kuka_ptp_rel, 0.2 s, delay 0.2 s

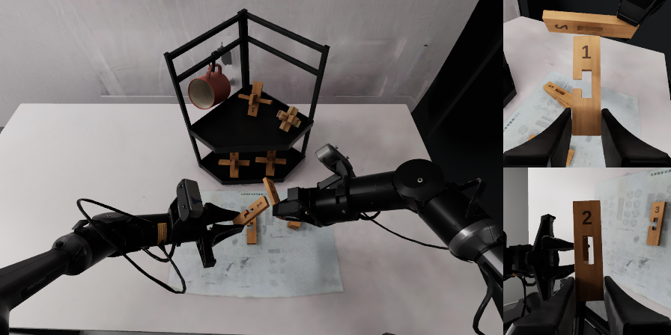R joints 19 79 -58 57 58 -8, 241 -50 240, 16 77 -61, 12 -63 -77, 24. L joints -16 84 -30 80 -55 -58, 244 46 180, 26 -90 -36, -94 -32 11, 24. Camera 10 2 715, 57 2 -82, 2 -100 -1

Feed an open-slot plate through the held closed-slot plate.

R: GRIP(11.5)
L: PTP_REL {A1 -0.77, A2 0.66, A3 -1.12, A4 -0.45, A5 0.23, A6 0.11}
L: GRIP(11.6)
